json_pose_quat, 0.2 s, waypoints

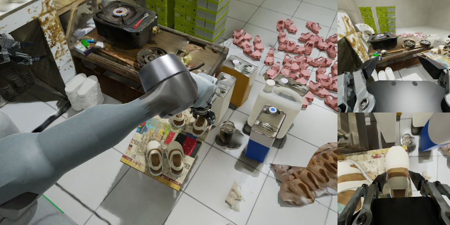R 641 -318 33, 27 1 -96, 4 -100 0, 63. L 418 335 276, 93 -24 -28, -26 -97 -2, 101. Camera 5 -572 927, 52 35 -78, 56 -83 0
{"right": {"position": [0.641, -0.318, 0.033], "rotation": [0.001, -0.990, -0.020, -0.138], "gripper": 0.063}, "left": {"position": [0.418, 0.335, 0.276], "rotation": [0.070, 0.794, -0.111, 0.594], "gripper": 0.101}}

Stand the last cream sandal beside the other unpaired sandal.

{"right": {"position": [0.639, -0.315, 0.044], "rotation": [0.002, -0.990, -0.022, -0.137], "gripper": 0.041}}
